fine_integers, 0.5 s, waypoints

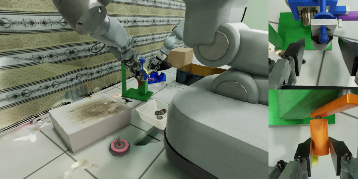R 490 -213 122, 33 48 -82, 82 29 50, 23. L 383 5 219, 24 -67 -70, -94 -35 1, 45. Camera -261 684 518, 64 -65 -40, -71 -70 0
49007,-21263,12226,15956,25080,9466,2338,38323,548,21915,20980,-14515,8673,4499

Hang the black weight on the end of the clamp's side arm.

47356,-21764,12394,15776,25274,9539,912,37850,1576,23209,20992,-14549,8640,4596
